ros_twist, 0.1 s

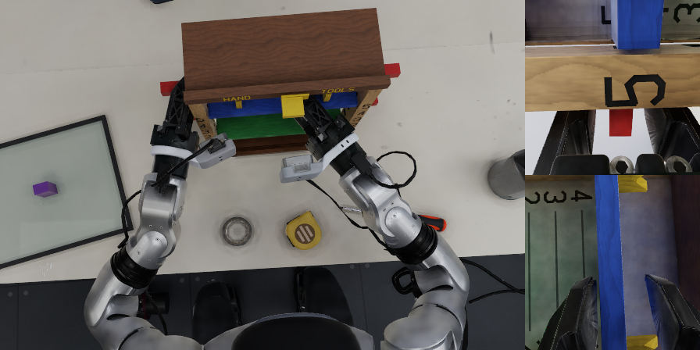R 355 -38 205, 83 56 2, -2 -1 100, 36. L 380 118 201, 97 -23 0, 1 2 -100, 30. Camera 138 26 831, 17 -1 -99, -8 -100 0

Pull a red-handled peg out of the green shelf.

right_twist: {linear: {x: -0.033, y: -0.026, z: 0.007}, angular: {x: 0.00, y: 0.00, z: 0.00}}
right_gripper: {position: 0.040}
left_twist: {linear: {x: -0.043, y: 0.027, z: 0.004}, angular: {x: 0.00, y: 0.00, z: 0.00}}
left_gripper: {position: 0.033}
